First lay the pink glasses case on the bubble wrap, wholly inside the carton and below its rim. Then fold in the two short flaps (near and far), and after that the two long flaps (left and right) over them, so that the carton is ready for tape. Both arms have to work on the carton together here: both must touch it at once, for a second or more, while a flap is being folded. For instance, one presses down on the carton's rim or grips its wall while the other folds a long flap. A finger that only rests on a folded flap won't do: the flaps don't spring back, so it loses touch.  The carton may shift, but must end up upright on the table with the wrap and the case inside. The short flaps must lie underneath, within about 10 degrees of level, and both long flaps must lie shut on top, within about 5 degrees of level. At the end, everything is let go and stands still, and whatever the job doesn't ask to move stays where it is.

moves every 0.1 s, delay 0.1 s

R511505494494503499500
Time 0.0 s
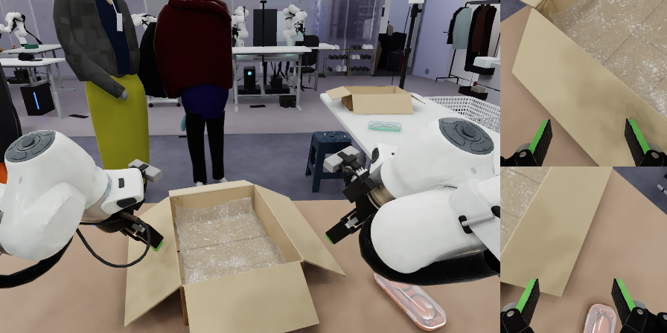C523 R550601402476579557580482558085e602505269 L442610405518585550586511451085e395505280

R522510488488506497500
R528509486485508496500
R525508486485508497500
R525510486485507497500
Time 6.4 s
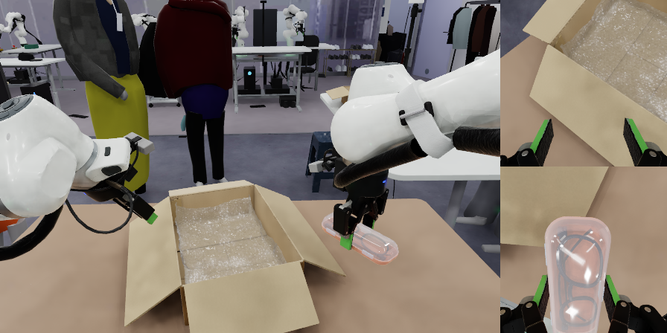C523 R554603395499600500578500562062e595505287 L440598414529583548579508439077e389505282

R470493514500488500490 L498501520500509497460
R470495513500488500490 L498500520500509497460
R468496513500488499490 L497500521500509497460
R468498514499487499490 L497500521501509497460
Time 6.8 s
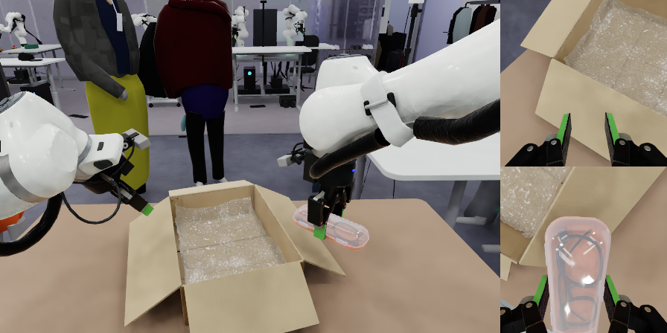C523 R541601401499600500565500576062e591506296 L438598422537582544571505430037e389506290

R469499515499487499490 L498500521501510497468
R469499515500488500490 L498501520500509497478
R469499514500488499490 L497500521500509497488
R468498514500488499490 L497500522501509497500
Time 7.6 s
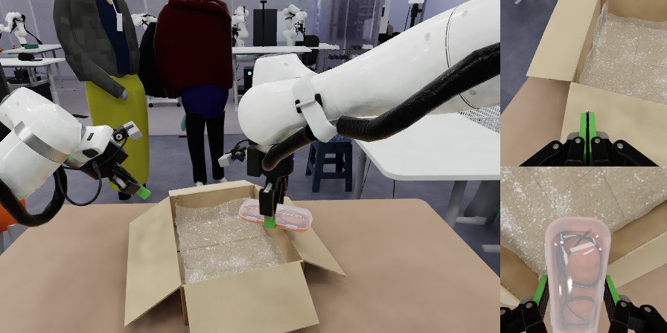C523 R513601412499600500532500595062e580513314 L435598438554578533551502414000e401508306

R482499509500493499490 L498500513501506498500
R483500510499493500490 L497500513501506498500
R478500511500489499490 L498499516501508497500
R467501514500488499490 L496501521500509497500
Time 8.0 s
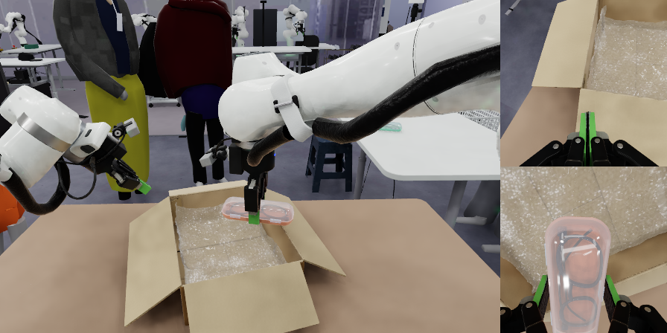C523 R503601416499600500519501598062e575519321 L434598444559575528542501409000e406512314

R470509514500486499490 L496502525500510497500
R475513514500484500490 L498500526501511496500
R484511510500489500490 L496499520500508497500
R488518506500489499490 L496503520500508496500
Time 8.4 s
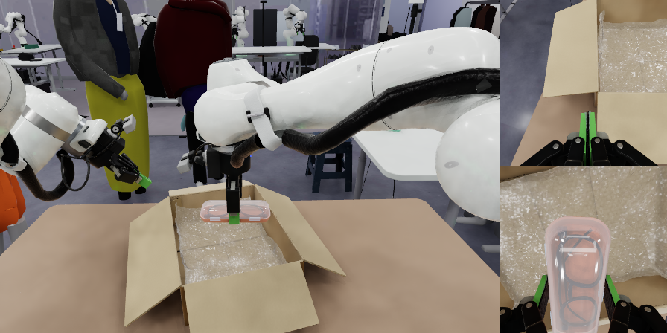C523 R491605421499600499498501600062e568527329 L431599453566573520529500404000e410520328

R492525504500486499490 L499504521501510495500
R493525504500489500490 L496506520501508496500
R496526504501491500490 L496511519500506495500
R501522502501491500490 L501509515501506494500
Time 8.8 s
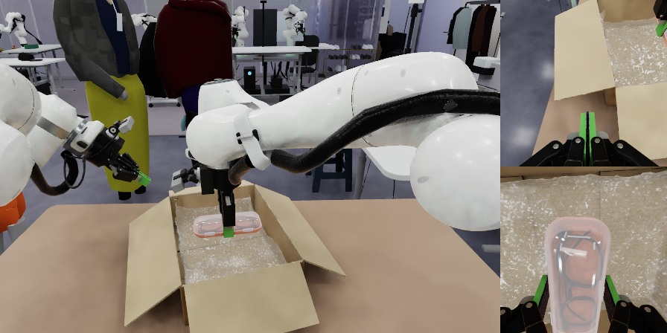C523 R487615422500600499481501598062e566532333 L430602461572569513518500402000e408530340

R501525500501493500490 L497514516501506494500
R501519501500495500490 L496511513501504496500
R501510501 L501506507501502497500
R501507501 L502508504500501497500
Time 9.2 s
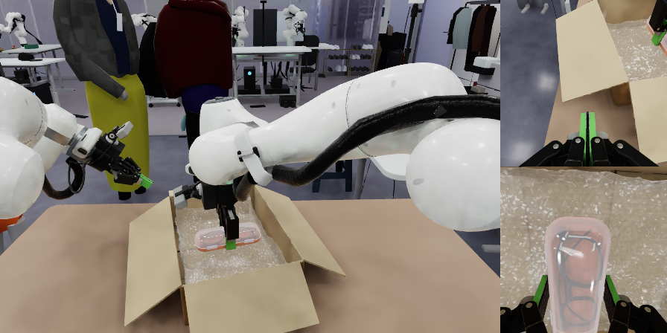C523 R487624422500600499472501596062e565534334 L429606466577563509512500401000e405538348

R501508501 L499512504500501496500
R501508501 L499509505501501497500
R501505501 L500505504501501497500
R501505500 L501505503
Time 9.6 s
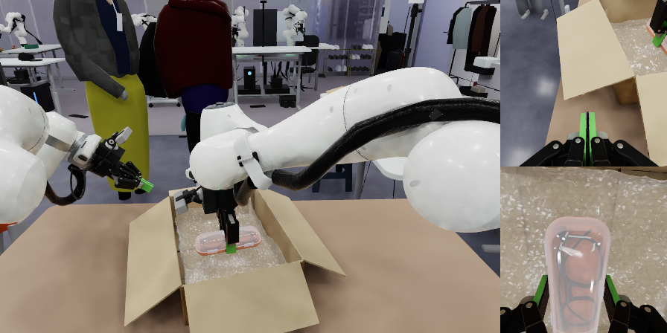C523 R487627422500600499472501596062e565534335 L429610467579560509511500401000e404541350

R501505501 L500507503500500498500
R501505501 L500507503500500498500
R501503501 L501504502
R501502501 L500502502
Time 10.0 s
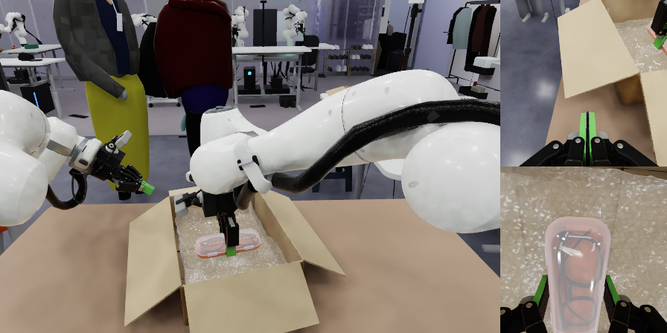C523 R487629422500600499472501596062e565535335 L429613468581558509511500401000e403543351

hold
hold
hold
hold
hold
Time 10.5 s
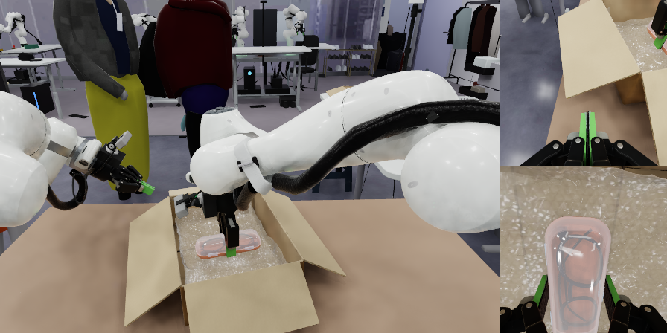C523 R487629422500600499472501596062e565535335 L429613468581558508510500401000e403543352

hold
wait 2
R501499500500500500523
R501499500500500500523
R500492500500500500523
